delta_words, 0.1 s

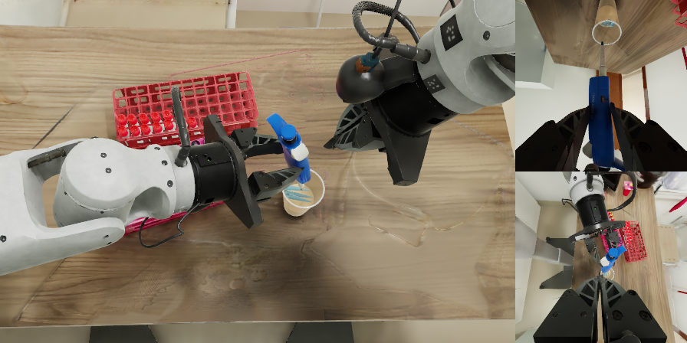R 109 486 237, -39 92 4, -3 -5 100, 0. L 79 589 262, 86 39 33, -37 3 93, 32. Camera 846, 5 92 38, 100 -5 0

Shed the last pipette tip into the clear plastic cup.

R up 3 away 1 tipaway 0 L right 0 tipaway 0 close 32
